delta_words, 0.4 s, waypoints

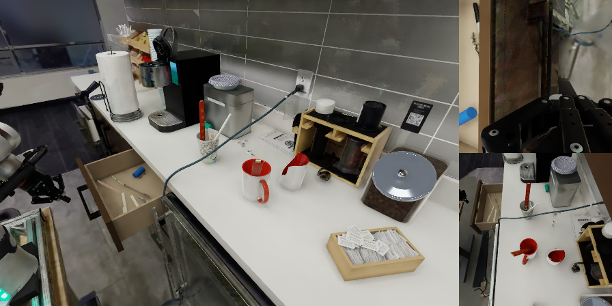R -602 603 597, 60 79 9, -63 55 -55, 0. Camera 722, 0 55 83, 100 -1 0

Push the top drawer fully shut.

R right 26 down 50 away 40 tipnear 1 tipleft 1 open 1
